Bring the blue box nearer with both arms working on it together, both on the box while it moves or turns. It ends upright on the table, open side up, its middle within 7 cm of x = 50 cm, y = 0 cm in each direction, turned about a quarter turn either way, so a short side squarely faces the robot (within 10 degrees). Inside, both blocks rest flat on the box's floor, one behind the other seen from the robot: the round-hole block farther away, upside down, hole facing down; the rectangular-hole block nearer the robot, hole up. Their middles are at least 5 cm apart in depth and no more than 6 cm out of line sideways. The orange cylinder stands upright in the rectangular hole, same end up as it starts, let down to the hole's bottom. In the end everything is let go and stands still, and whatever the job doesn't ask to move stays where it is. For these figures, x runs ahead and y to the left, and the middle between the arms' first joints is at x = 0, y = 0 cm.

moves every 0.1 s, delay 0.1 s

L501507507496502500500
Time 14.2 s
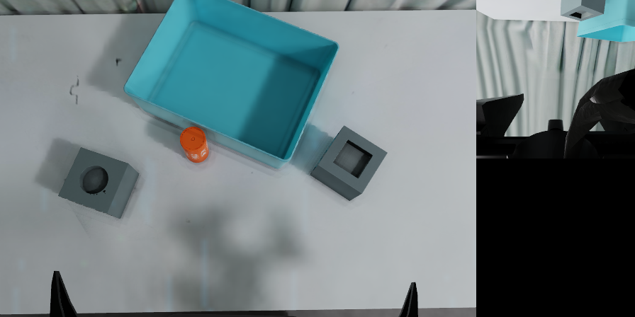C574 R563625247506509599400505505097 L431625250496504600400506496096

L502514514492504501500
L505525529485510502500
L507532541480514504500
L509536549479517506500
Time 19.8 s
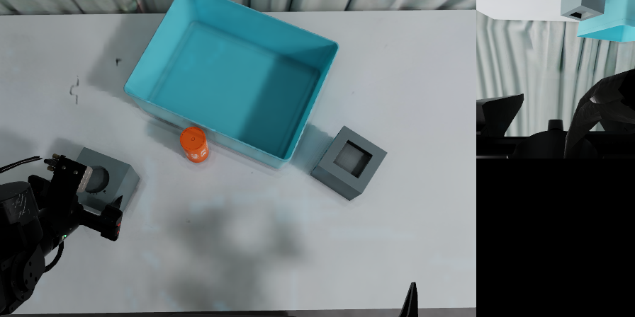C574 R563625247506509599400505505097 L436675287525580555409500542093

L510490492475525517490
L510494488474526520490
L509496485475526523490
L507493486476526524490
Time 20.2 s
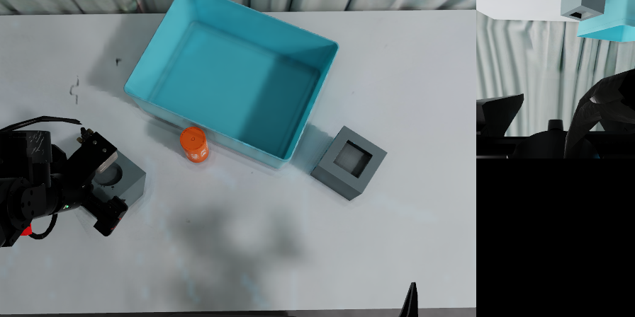C574 R563625247506509599400505505097 L440672286517597520427499569093

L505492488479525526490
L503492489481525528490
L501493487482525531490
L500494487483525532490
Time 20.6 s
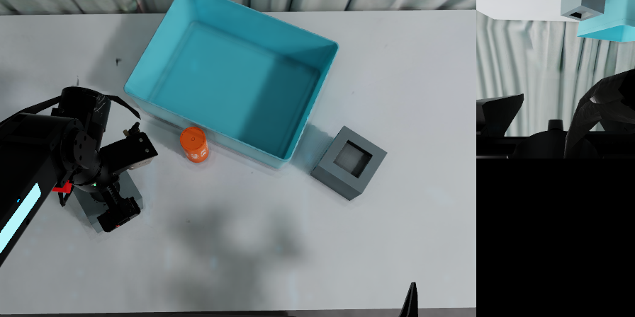C574 R563625247506509599400505505097 L443669285487599496454497589081

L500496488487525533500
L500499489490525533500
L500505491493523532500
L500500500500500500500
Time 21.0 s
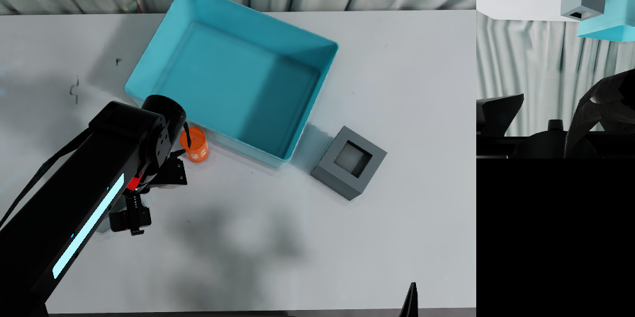C574 R563625247506509599400505505097 L445669283447585496485496599077

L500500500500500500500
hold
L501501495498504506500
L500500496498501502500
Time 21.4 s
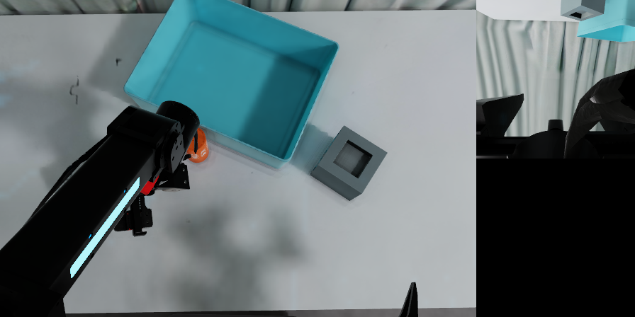C574 R563625247506509599400505505097 L446670284448585497486495599077

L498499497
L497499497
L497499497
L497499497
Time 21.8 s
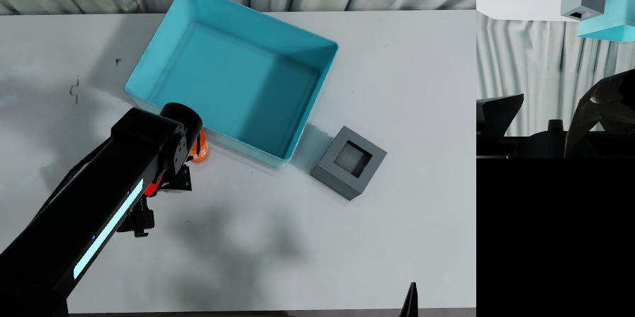C574 R563625247506509599400505505097 L446670284448585497485495599077

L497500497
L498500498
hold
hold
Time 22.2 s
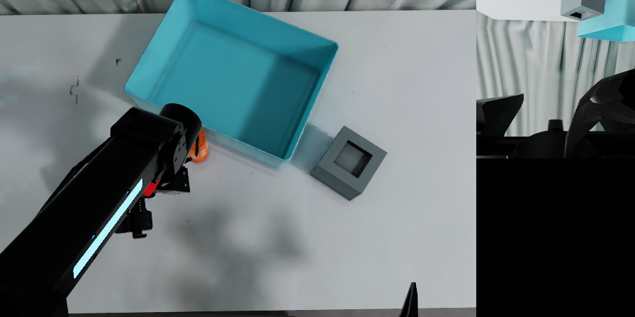C574 R563625247506509599400505505097 L445669283447585496485496599077

hold
L500495500500500496521
L499490500501500492521
L499486501503498481512
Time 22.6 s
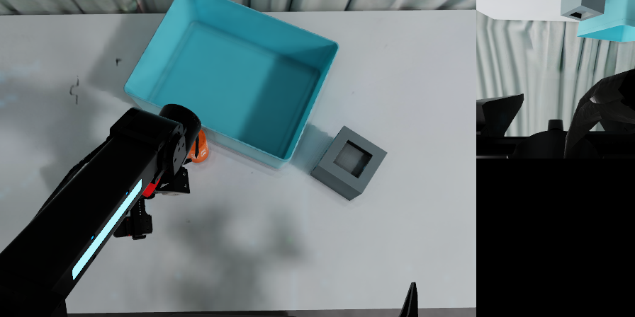C574 R563625247506509599400505505097 L445668282450586495485497599095

L497484503504496472500
L496489504506493465500
L497495504508492462500
L498498504510492461500
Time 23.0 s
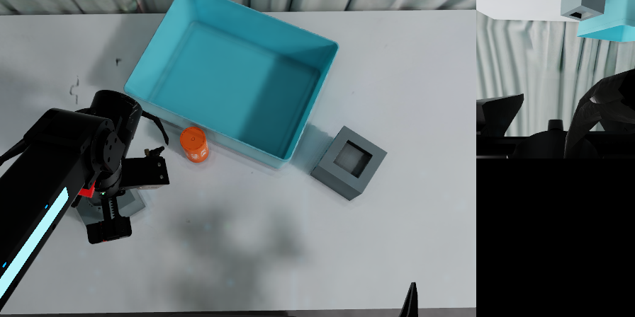C574 R563625247506509599400505505097 L441665281487599497472499596096

L499496506512492461500
L499495507515492461500
L499494508516491461500
L499494508517491464500
